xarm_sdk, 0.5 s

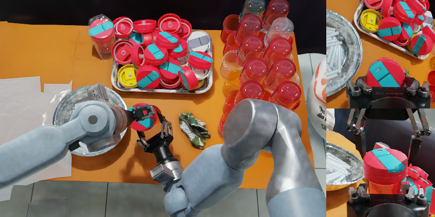R 484 47 99, 91 33 -24, 40 -81 43, 72. L 467 64 149, 37 -29 -88, 23 -89 39, 82. Camera 115 2 1086, 37 0 -93, -1 -100 0
right.set_servo_cartesian([484.2, 46.8, 99.2, 119.4, -60.3, 83.7])
right.set_gripper_position(588)
left.set_servo_cartesian([467.1, 64.0, 148.5, 156.1, -15.5, 20.9])
left.set_gripper_position(670)

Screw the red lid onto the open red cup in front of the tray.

right.set_servo_cartesian([482.0, 50.6, 100.1, 119.2, -60.8, 84.4])
right.set_gripper_position(503)
left.set_servo_cartesian([467.1, 64.1, 141.7, 163.0, -22.6, 1.0])
left.set_gripper_position(579)
